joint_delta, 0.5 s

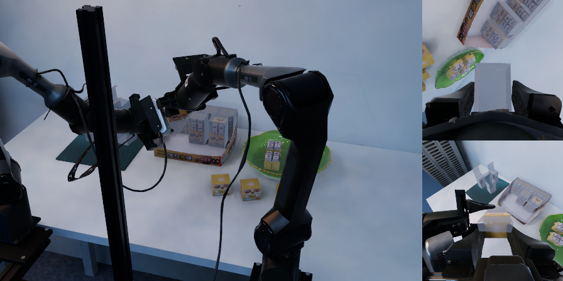R joints 47 82 -63 -2 29 7, 277 2 241, 46 52 -72, 69 -72 -7, 39. L joints -52 83 -29 -40 -34 68, 294 44 192, 80 -46 -39, 59 52 62, 47. Camera -732 -358 803, 82 23 -52, 26 -96 0

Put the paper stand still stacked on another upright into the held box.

R502503494489506508512 L500500500500500500490
